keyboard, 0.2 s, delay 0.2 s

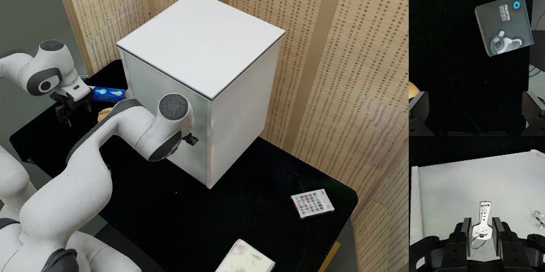R -77 950 745, -1 89 45, -74 -31 60, 20. L -469 1053 906, -2 100 -2, -62 -2 -78, 85. Camera 1353, 0 79 61, 100 0 0

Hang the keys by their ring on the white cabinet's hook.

R> x20
